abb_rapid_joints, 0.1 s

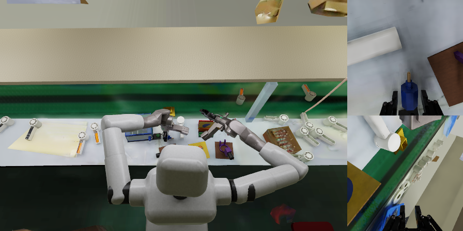R joints 61 72 -77 -113 -35 -3 21, 510 -162 205, 71 51 -49, 16 55 82, 18. L joints -96 14 127 -83 -46 41 -44, 428 69 17, 0 1 -100, -98 18 0, 42. Camera -139 25 1234, 52 -1 -85, -1 -100 0
T_ROB_R: MoveAbsJ [61.4,72.0,-77.0,-113.1,-35.0,-3.4,20.7], vmax, fine, tool0;
T_ROB_R: g_MoveTo 18.0;
T_ROB_L: MoveAbsJ [-96.1,14.5,126.7,-82.6,-45.7,40.6,-43.6], vmax, fine, tool0;
T_ROB_L: g_MoveTo 42.0;

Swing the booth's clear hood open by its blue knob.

T_ROB_R: g_MoveTo 17.9;
T_ROB_L: MoveAbsJ [-101.0,16.2,125.6,-86.1,-46.4,42.1,-46.5], vmax, fine, tool0;
T_ROB_L: g_MoveTo 41.6;
